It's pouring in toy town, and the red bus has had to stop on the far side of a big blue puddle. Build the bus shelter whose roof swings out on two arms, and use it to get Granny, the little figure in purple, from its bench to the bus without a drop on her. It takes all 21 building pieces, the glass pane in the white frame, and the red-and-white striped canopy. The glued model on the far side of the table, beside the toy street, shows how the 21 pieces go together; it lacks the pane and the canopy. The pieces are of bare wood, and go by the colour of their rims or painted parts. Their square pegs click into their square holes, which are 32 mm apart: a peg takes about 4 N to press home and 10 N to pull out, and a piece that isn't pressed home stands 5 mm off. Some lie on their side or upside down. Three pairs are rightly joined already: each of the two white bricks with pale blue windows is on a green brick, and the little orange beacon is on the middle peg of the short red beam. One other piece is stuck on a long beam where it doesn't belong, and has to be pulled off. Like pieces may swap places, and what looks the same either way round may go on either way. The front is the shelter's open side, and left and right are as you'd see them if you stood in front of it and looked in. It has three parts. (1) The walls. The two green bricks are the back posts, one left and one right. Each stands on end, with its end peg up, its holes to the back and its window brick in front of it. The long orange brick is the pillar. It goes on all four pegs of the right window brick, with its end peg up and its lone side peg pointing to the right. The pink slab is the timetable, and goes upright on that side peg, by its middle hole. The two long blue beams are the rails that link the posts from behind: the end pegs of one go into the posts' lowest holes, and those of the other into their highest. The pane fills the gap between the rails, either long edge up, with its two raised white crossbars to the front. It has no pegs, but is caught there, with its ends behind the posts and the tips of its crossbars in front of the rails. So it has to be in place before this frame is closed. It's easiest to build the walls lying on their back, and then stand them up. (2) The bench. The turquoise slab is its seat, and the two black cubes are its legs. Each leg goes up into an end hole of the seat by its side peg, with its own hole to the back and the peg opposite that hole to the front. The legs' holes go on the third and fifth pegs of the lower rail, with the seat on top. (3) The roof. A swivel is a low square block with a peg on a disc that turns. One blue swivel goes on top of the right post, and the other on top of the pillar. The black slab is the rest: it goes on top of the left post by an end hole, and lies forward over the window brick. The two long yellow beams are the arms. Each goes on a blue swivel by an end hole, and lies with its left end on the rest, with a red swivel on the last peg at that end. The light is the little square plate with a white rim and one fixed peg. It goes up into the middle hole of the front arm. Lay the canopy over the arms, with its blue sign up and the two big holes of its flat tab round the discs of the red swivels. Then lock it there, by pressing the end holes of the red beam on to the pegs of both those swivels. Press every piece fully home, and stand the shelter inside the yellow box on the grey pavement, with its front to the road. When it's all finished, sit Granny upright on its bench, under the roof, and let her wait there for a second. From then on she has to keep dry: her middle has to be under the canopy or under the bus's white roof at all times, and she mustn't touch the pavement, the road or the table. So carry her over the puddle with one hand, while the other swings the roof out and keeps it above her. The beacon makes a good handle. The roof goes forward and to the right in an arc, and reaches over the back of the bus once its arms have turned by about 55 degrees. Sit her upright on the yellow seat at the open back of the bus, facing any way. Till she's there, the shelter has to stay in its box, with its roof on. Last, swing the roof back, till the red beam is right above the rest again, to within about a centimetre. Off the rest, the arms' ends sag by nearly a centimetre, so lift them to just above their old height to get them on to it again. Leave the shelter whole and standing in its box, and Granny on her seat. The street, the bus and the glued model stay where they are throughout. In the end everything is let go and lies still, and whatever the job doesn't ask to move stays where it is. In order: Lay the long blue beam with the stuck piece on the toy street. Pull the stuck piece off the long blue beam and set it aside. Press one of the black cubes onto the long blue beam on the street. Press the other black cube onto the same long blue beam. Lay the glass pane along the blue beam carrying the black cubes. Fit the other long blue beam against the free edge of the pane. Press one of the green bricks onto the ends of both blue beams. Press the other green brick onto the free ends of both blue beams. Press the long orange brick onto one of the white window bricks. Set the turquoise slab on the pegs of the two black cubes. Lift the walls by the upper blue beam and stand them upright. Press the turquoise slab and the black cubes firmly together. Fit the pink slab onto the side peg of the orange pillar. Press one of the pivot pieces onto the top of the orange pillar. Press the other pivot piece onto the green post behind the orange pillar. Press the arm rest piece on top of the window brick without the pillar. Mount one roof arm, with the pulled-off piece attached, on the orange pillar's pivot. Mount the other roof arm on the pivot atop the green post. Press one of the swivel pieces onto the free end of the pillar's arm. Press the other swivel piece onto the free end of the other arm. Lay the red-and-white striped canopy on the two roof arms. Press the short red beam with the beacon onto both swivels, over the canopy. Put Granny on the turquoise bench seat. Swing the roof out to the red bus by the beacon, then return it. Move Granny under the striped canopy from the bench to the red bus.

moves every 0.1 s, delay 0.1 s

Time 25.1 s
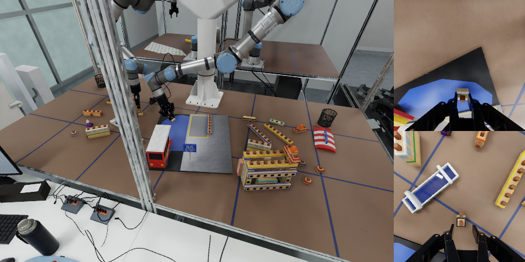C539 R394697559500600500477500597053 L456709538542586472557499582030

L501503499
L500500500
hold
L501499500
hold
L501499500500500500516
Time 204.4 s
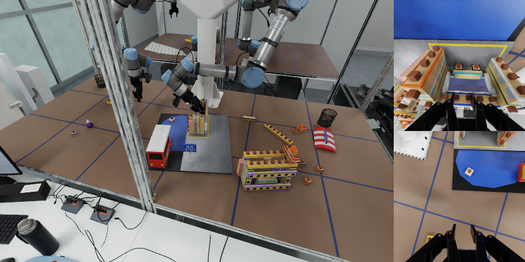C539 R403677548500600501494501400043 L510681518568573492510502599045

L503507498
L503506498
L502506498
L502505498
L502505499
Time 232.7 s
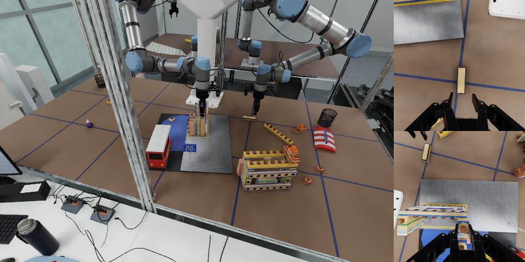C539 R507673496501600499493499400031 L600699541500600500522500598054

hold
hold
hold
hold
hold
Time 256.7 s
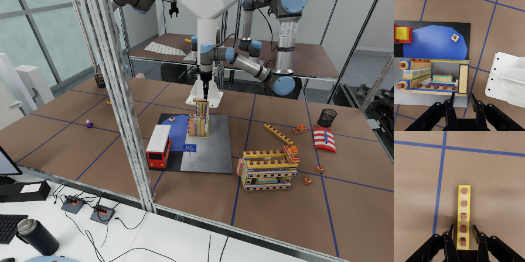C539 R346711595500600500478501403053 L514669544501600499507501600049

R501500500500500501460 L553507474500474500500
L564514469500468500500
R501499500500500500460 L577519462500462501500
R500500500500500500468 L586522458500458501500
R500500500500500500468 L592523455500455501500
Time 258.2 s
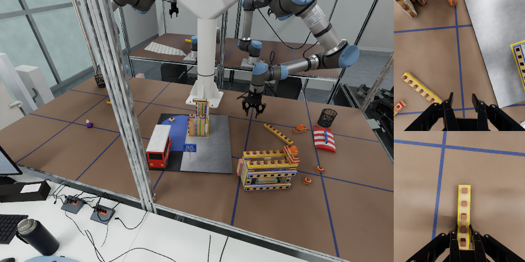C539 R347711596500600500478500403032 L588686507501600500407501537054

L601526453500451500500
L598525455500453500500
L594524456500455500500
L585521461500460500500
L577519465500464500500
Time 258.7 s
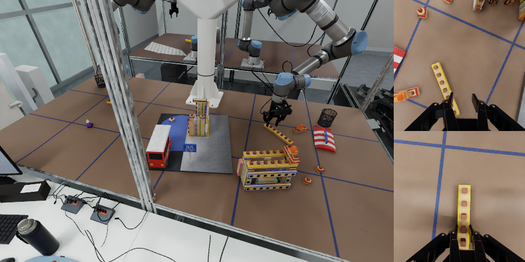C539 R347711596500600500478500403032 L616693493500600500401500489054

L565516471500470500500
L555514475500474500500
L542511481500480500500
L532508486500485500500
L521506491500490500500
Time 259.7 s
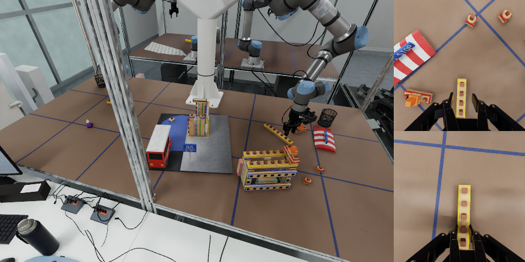C539 R347711596500600500478500403032 L638699482500600500412500453054

hold
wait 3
R500493499
R500486499
R505479497500498500490
R510473495500497500490
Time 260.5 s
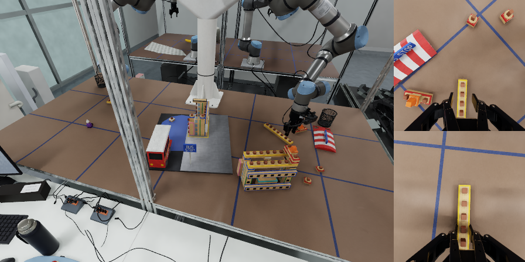C539 R347710595500600500478500403032 L639699482500600500412500453054

R521475489500493500490
R531479483500491500490
R547482475500486500490
R561484467500482499490
R575485459500478499490
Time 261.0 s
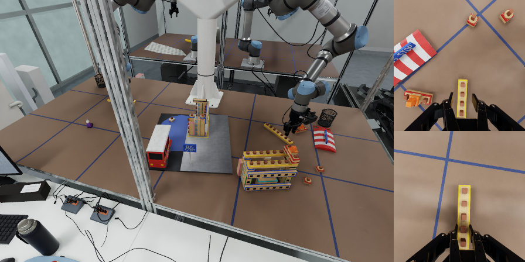C539 R353703591499600500485500401032 L639699482500600500412500453054

R585486454500475499490
R591488451500473500490
R595490449500472500490
R596493448500472500490
R597495448500472500490
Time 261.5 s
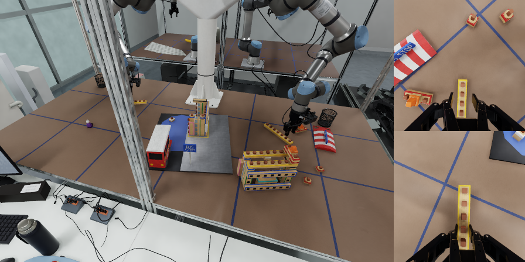C539 R378700577500600500510500401032 L639699482500600500412500453054

R598497448500472500490
R598498448500472500490
R599498448500471500490
R597499448500471500490
R597499448500471500490
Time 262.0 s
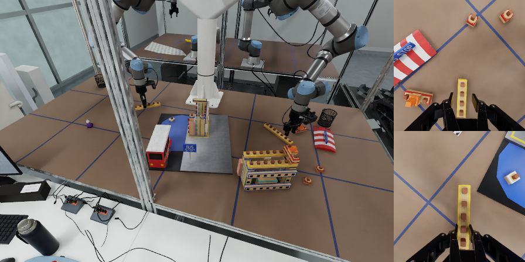C539 R407699561500600500539500408032 L639699482500600500412500453054

R597499448500471500490
R597500448500472500490
R597500448500472500490
R592500451500474500490
R587500454500475500490
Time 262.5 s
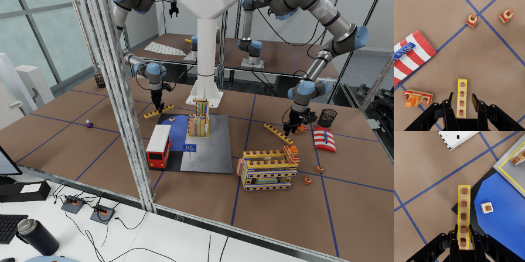C539 R435699545500600500564500423032 L639699482500600500412500453054

R576500460500478500490
R566500466501481500490
R552502473501485500490
R542503479501488500490
R528508486500492500490
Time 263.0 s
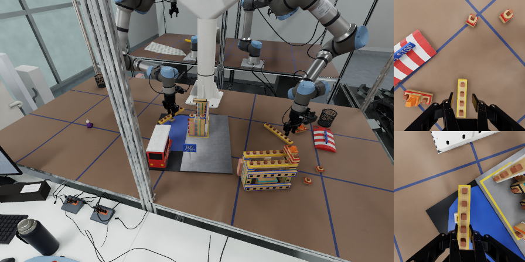C539 R457699533500600500579500439032 L639699482500600500412500453054

R519511492500494500490
R511510496500497500490
R507508498
R504505499
R502503500
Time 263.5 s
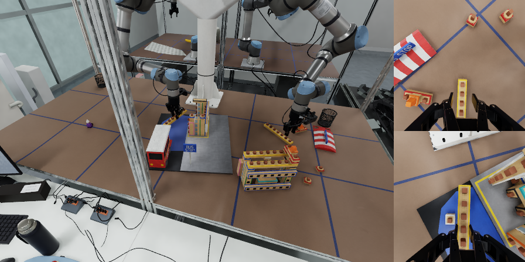C539 R462702530499600500582501443032 L639699482500600500412500453054

R502502500
hold
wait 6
R496499503
R492498506
R485498512
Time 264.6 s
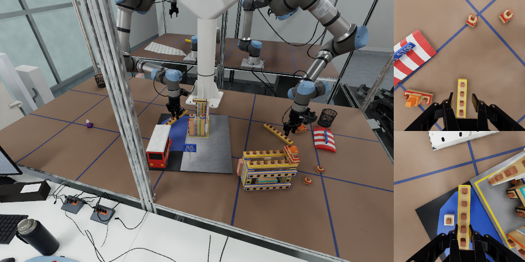C539 R463702530500600501583501444032 L639699482500600500412500453054

R479497517500501501490
R477498519
R477498519
R481501516
R484503513
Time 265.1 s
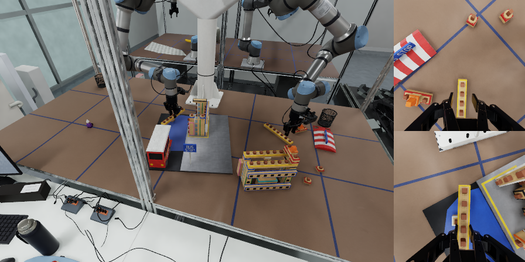C539 R458702534499600500582501443032 L639699482500600500412500453054

R489503508
R494503505
R496501503
R498501502
hold
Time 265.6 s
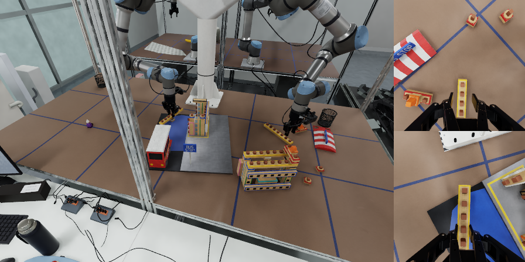C539 R455702537499600501582501443032 L639699482500600500412500453054

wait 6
R500501499
hold
R500502499
hold
hold
hold
R500501500
R501501500
R501501500
R501502500
hold
hold
R500502500
hold
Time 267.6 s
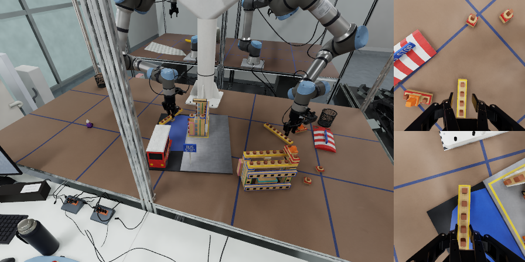C539 R455704537499600500582501443032 L639699482500600500412500453054

hold
R500502500
R500502500
R500502500
hold
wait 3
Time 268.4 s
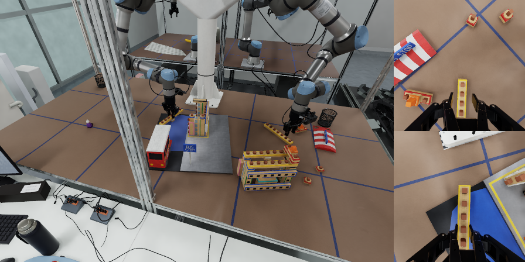C539 R455705537499600500582501443032 L639699482500600500412500453054

R500500500
R500501500
R500502500
R500503501
R500504501
R499504501
R499504501
R498504501
R498504501
R498504501
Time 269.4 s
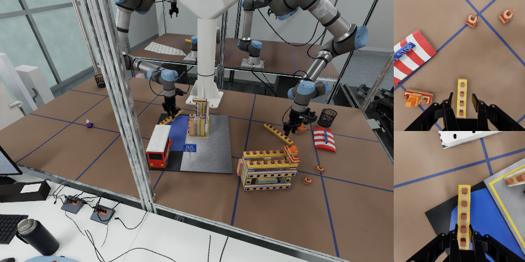C539 R455706537499600500582501443032 L639699482500600500412500453054

R498504501
R498504501
R498504502
R497504502
R498503502
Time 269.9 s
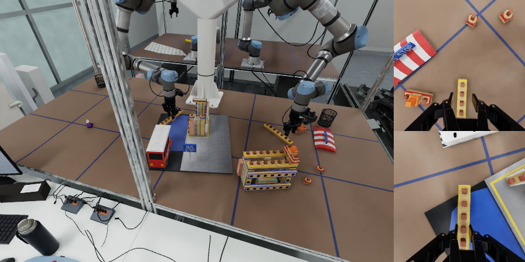C539 R455706537499600500582501443032 L639699482500600500412500453054

R500500500
hold
R500499500
R499498501
hold
R499491501
R500484501
R501470500500503500490
R502457498500506500490
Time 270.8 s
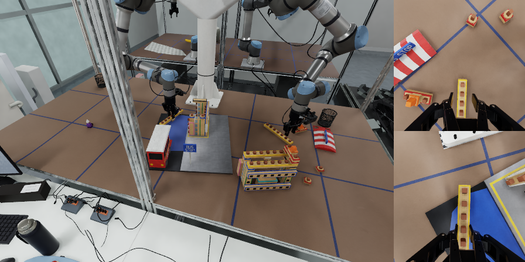C539 R455705537499600501582501443032 L639699482500600500412500453054

R507440496500514500490
R511427495500522500490
R515413494500529500490
R517403493500535499490
R519405492500540499490
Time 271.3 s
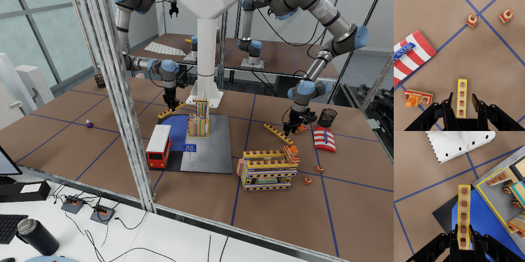C539 R457687536499600501572502430032 L639699482500600500412500453054

R521411492500543499490
R523428491500547500490
R524444491500550500490
R526463490500553500490
R528477489500556500490
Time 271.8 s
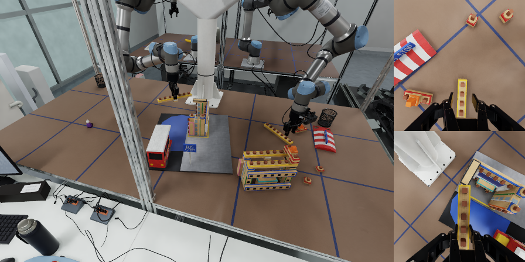C539 R464664534500600501534501406032 L639699482500600500412500453054

R529487489500558500490
R529494488500559500490
R530497489500560500490
R531498489500560500490
R531499489500560500490
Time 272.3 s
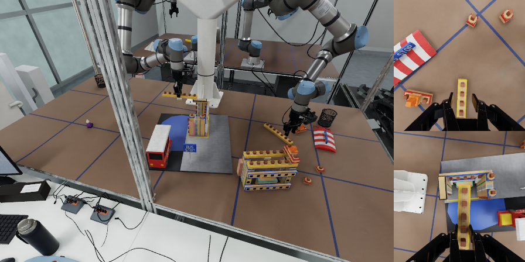C539 R472659530500600501474501403032 L639699482500600500412500453054

R532499488500560500490
R532501488500560500490
R532503488500560500490
R531508488500560500490
R531512488500559499490
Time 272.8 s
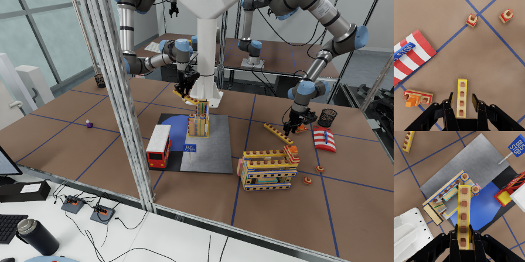C539 R481659527501600501422501437032 L639699482500600500412500453054

R529517489500555499490
R527520490500551499490
R523519492500544500490
R520518493501537500490
R515514495500528500490
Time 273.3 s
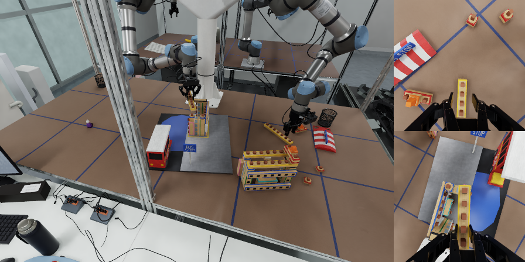C539 R490664523502600500401502488032 L639699482500600500412500453054

R512511496500521500490
R508507497500514500490
R505504498500508500490
R503502499500504500490
hold
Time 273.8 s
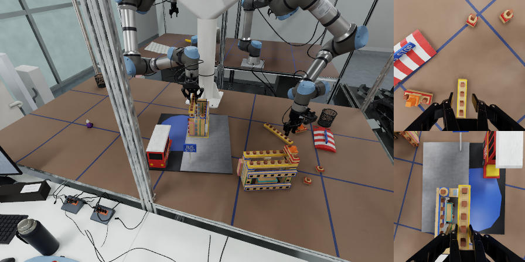C539 R493668522501600500400501509032 L639699482500600500412500453054

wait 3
R501502501
R502505503
R501505503
R501504502
R499504502
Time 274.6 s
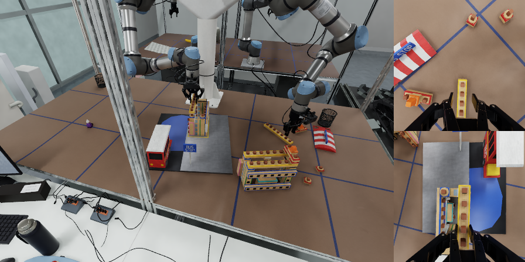C539 R494668523502600500401502510032 L639699482500600500412500453054

R498503501
R498502501
R498502501
R498502501
hold
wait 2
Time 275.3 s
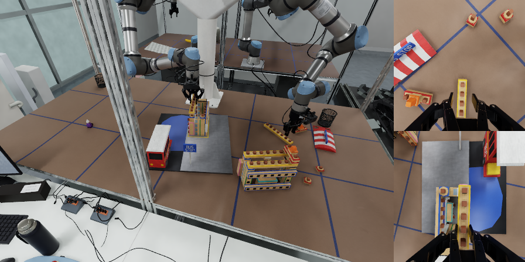C539 R493669523501600500401501510032 L639699482500600500412500453054

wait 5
R501500499
R501500499499500499490
R501501499
hold
R500502500
R499502500
hold
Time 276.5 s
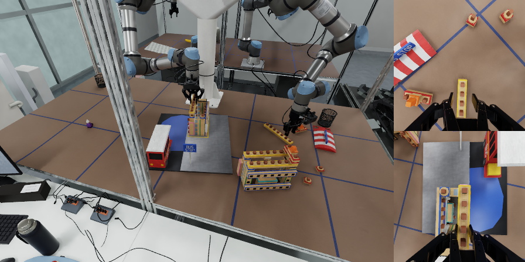C539 R494669523502600499401502510032 L639699482500600500412500453054

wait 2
R500501500
R500501500
hold
R500502500
R500502500
R500502500
R500502500
R500503500
R500503500
R500503500
R500503500
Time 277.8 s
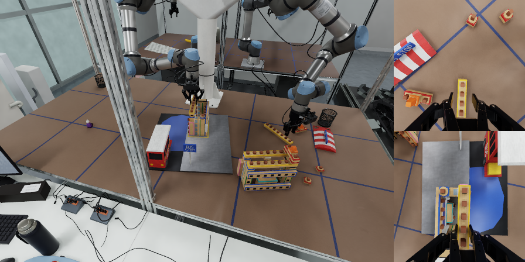C539 R494670523502600499401502510032 L639699482500600500412500453054

R500502500
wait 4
R500501500
R500502500
R500503500
R500503500
R500504500
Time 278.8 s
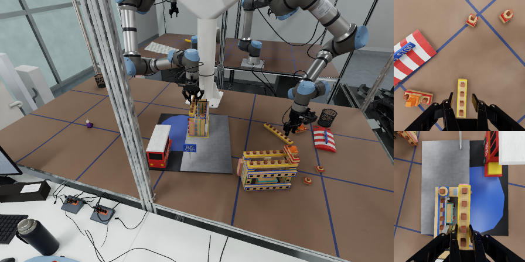C539 R494671523502600499401502510032 L639699482500600500412500453054

R500504500
R499504500
R499504501
R499503501
R499503501
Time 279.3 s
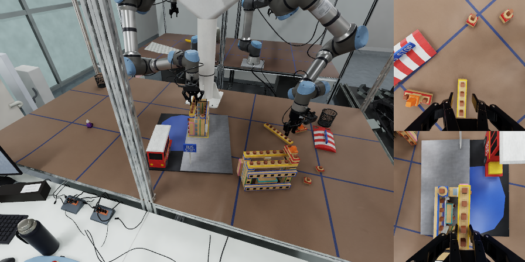C539 R494672523502600499401502510032 L639699482500600500412500453054

R499502501
R499502501
R499503501
R499503501
R498503501
R498504501
R498504501
R498504501
R500500500
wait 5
R500500500500500500514 L500506500
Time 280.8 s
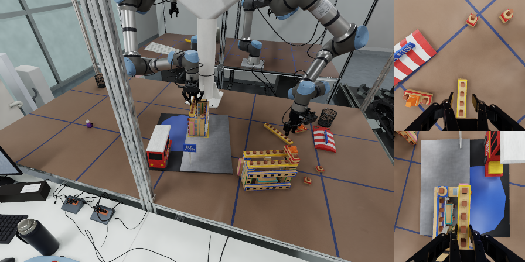C539 R494673523502600499401503510032 L639699482500600500412500453054

R500500500500500500513 L499513500
R500500500500500500513 L499524500
R500500500500500500513 L498533500
R500493500500500500513 L498534500
R499486500 L499531500
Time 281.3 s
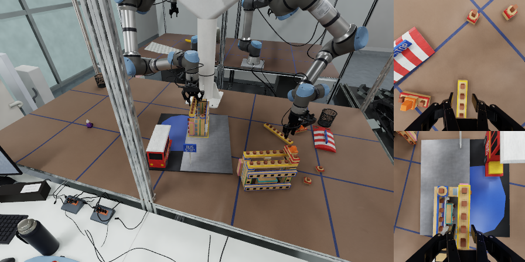C539 R494673523502600499401503510045 L639704482500600500412500453054

R498475501 L499525500
R496463501 L499520500
R488462502 L499515500
R479464504 L499511500
R463470509 L499506500499501500460
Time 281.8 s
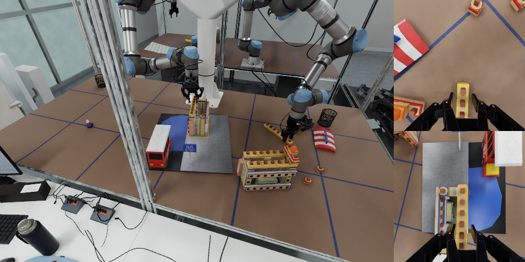C539 R492667524502600499401502510045 L639711482500600500412500453054

R448477513 L500502500499501500460
R429481518 L500500500499501500460
R416483522
R406485525 L500500501500500500460
R400486526500500501500 L499500501500500500469
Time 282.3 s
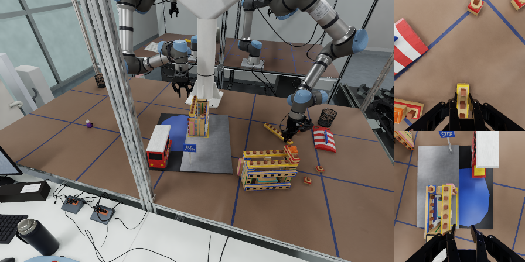C539 R476660528502600499401502510045 L639712482500600500412500453031

R397494527 L499500501500500500469
R396501528 L499500500500500500469
R397512528
R399521527500500501500
R401530527
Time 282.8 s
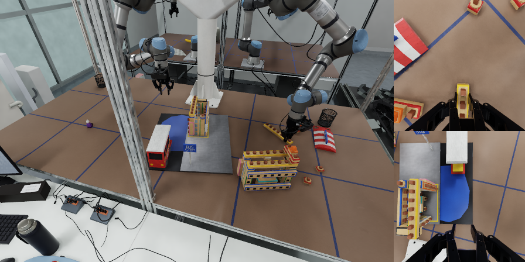C539 R445660536501600499401501510045 L638712482500600500412500453031

R403535526
R410536524
R416536523
R428531520
R438527517
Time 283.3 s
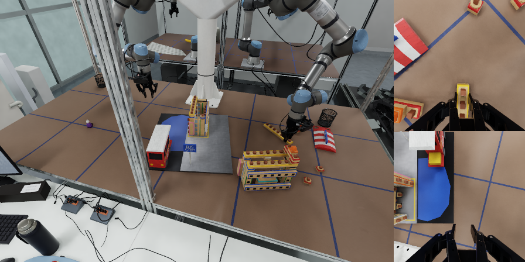C539 R418671544501600499401501510045 L638712482500600500412500453031

R452521513500500501500
R464516509
R477510505
R486505503
R492502501
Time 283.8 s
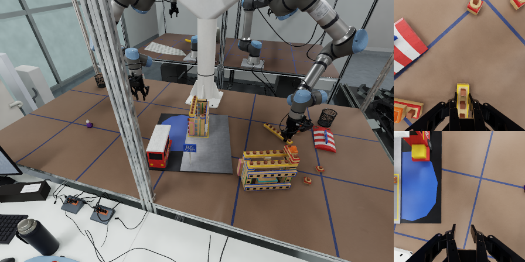C539 R404677548500600500401500510045 L638712482500600500412500453031

R496500500
R498500500
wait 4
L500493500
L500487500
L495476501
